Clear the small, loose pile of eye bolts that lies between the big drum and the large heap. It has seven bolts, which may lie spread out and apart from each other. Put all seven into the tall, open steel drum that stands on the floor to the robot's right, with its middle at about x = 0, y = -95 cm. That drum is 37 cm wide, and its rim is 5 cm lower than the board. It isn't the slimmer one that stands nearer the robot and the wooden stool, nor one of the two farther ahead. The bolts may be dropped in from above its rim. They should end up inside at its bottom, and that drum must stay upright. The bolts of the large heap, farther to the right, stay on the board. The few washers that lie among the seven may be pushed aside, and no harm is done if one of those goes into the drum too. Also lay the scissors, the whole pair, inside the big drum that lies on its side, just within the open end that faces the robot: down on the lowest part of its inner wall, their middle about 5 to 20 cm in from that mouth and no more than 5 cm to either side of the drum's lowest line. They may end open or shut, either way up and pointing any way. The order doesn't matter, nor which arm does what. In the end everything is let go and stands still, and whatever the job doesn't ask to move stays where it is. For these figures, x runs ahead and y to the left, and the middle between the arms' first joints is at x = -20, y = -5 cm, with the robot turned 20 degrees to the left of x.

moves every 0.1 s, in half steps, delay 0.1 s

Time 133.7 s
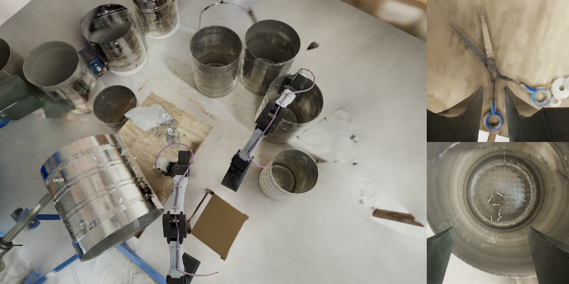C572 R621822430533576556586500449086 L444828313434572519528501596025

L500520494
L501522491494500502500
L501526491493500503500
L501526491493500503500
L499524492494500502500
L500500500500500500500
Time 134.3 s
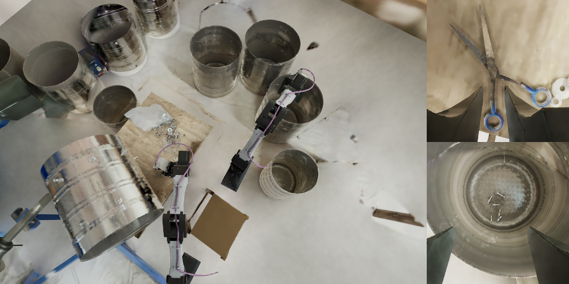C572 R621822430533576556586500449086 L444829313434572518528501596025

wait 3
L502500499500500500474
L502502499500500500474
L502502499500500500490
L502500499500500500494
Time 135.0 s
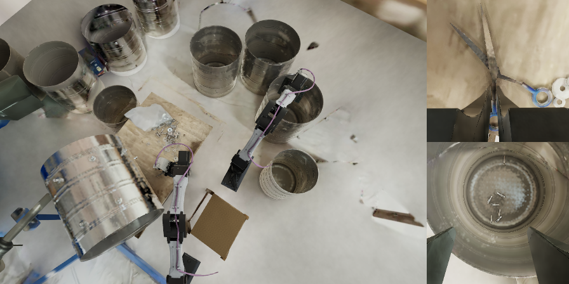C572 R621822430533576556586500449086 L444829313434573518528501596006

L500500500500500500494
L502500499500500500494
L502500499
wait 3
L501486504504500500494
L500470506506500500494
L501448508511500500494
L504426509517500500494
L513398506521504498494
L522374500523506498494
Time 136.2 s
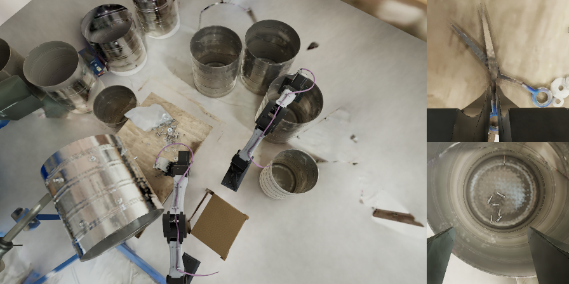C572 R621822430533576556586500449086 L444827313434572519528500596006

L541370484520512497494
L562382466515518494494
L580400441506524493494
L589412430502528493494
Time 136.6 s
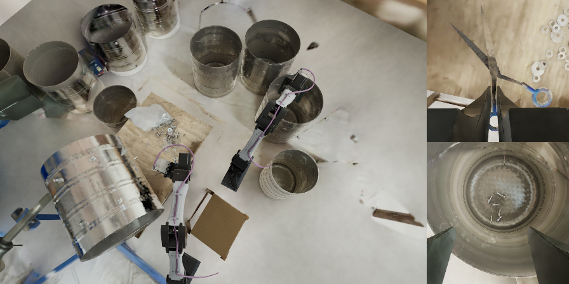C572 R621822430533576556586500449086 L449810310436572529532491594006

L586422416499530492494
L581430405497530493494
L573440395495530493494
L569448388495532491494
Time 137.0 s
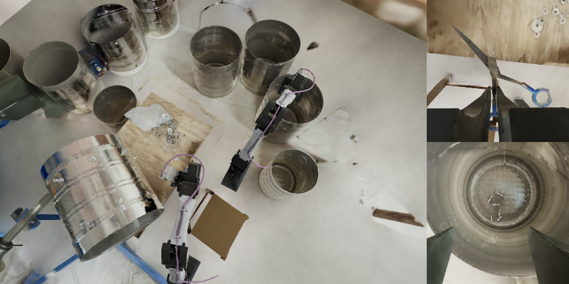C572 R621822430533576556586500449086 L463799297444574537545489589006

L559460379493532492494
L552468373493532492494
L540482369491532493494
L533492368491534493494
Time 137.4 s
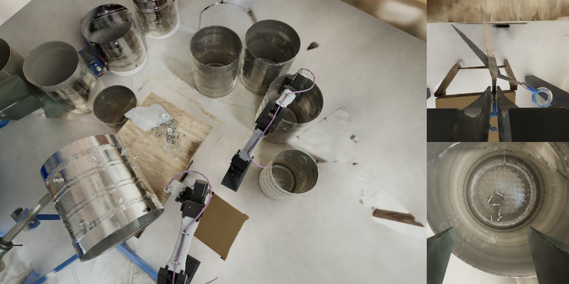C572 R621822430533576556586500449086 L472793278454578543557490581006

L520504366489532494494
L511512367489532494494
L495524369487530494494
L485534371487528494494
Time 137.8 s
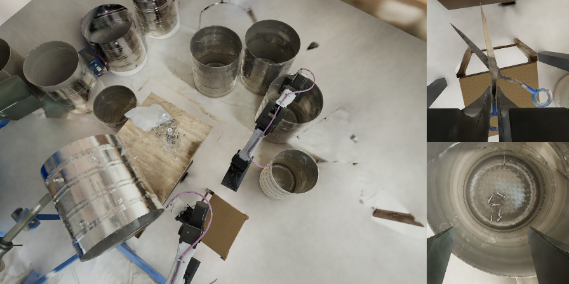C572 R621822430533576556586500449086 L474793256463581545568490572006

L467544380487522494494
L453550387485518495494
L428550407485506495494
L409546424488498496494
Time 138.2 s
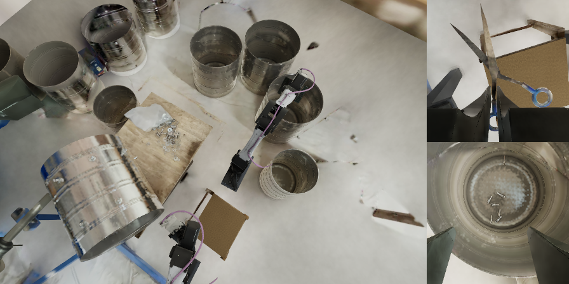C572 R621822430533576556586500449086 L468800237470585544573491568006

L394534442490492497494
L392522458493492498494
L390516480496506501494
L390516493499520503494
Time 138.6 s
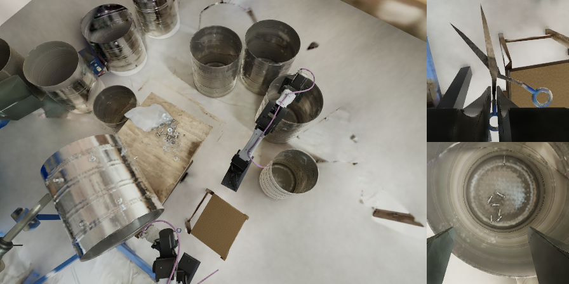C572 R621822430533576556586500449086 L447803229465586538562491578006

L396516514501538508494
L404516535504552511494
L412520549503554514494
L414516556504550516494
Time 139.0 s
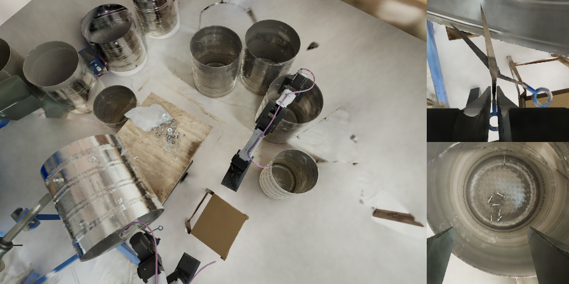C572 R621822430533576556586500449086 L426805233462582544566491574006

L414512561506544517494
L409504565509536518494
L417502562509528518494
L428506558508522514494
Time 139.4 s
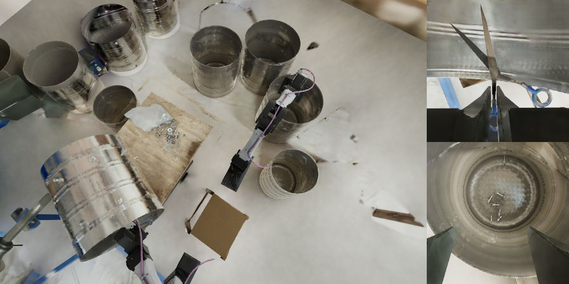C572 R621822430533576556586500449086 L410810242464578551578495563006

L441512548508518510494
L448512543508514510494
L460510537507512508494
L466508534507510506494
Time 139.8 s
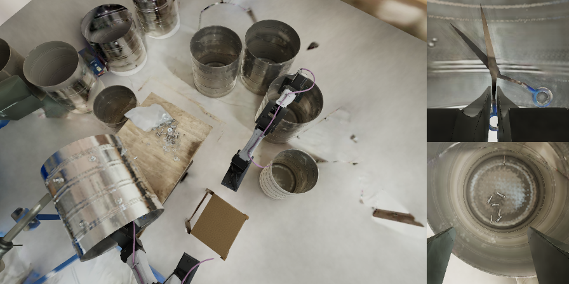C572 R621822430533576556586500449086 L401816248464576554582498558006

L471506530507508506494
L474504527507506506494
L479502523506506504494
L483500522506504504494
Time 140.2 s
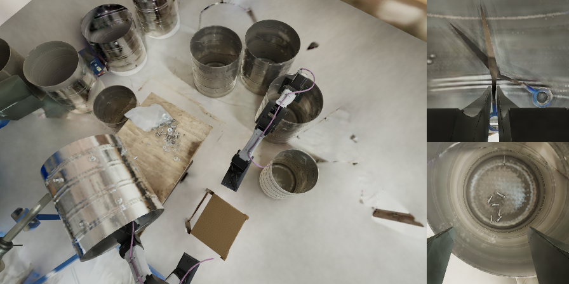C572 R621822430533576556586500449086 L398820251464575555583499556006

L483498522506504504494
L484494521506504504494
L486494520505504502494
L486492520506504504494
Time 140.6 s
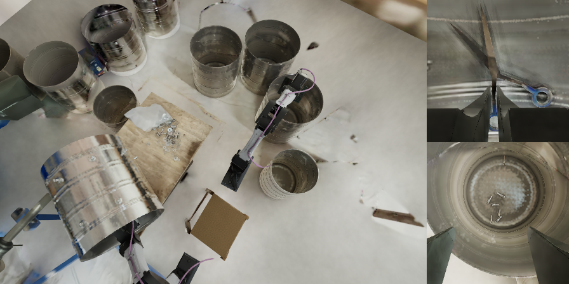C572 R621822430533576556586500449086 L397822252464575555583499556006

L489492517506504504494
L492490514505504502494
L494490511505504502494
L494490511505504502494
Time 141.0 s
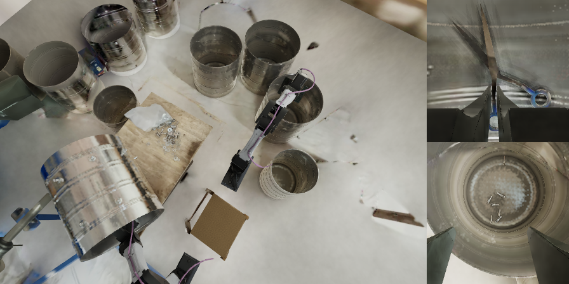C572 R621822430533576556586500449086 L396822253463574556583499556006

L494490511505504502494
L495490510505504502494
L495490510505504502494
L497492510
L497492508
L497492508
L497492508
L497492508
L497492508
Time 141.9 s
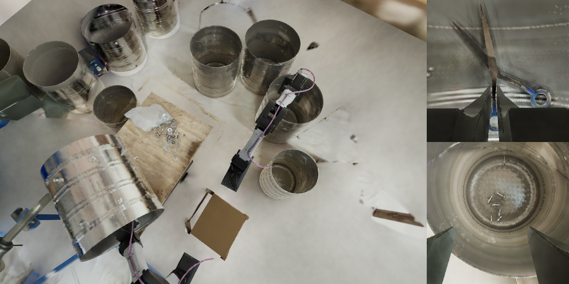C572 R621822430533576556586500449086 L395822254463574556583499556006

L497492508
L496494506
L495494504
L494496502
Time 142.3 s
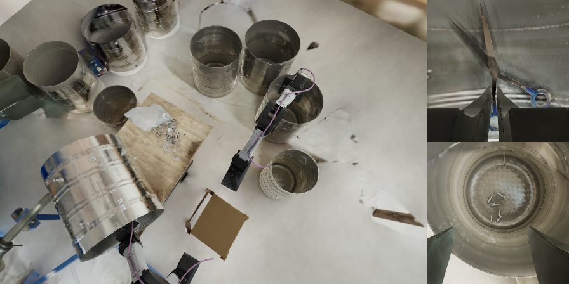C572 R621822430533576556586500449086 L396822255463573558584499555006

L494496502
L494494502
L496494501
L494494502
L496494501
L496494501
L496494501
L496494501
L496494501500500500514
L496494501500500500511
L496496501500500500509
L501504497
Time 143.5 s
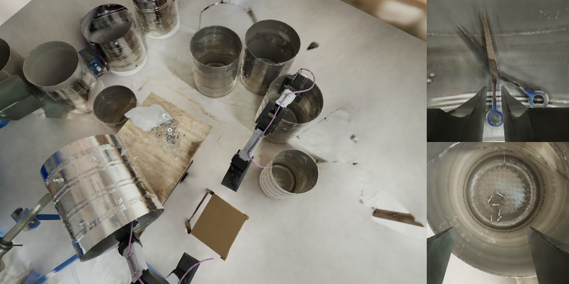C572 R621822430533576556586500449086 L395821255463572558584499555017

L502504495
L502504495
L504488494
L505470492
L505444490
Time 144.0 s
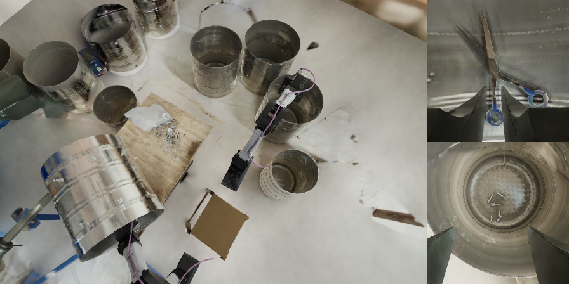C572 R621822430533576556586500449086 L395821255464574557584498555017

L502416493
L505394485511500511508
L515390473516500513508
L529412453521500516524
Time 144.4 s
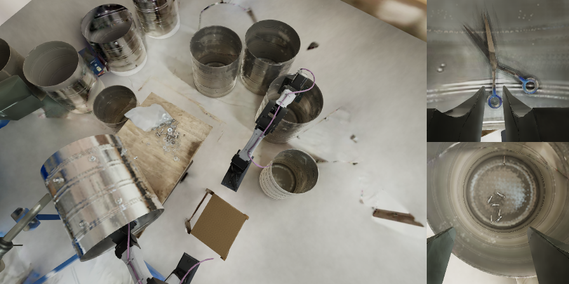C572 R621822430533576556586500449086 L396809253464573558584498555022

L539438440524500519520
L544480442517502511511
L550500440515502507520
L548506441516502509520
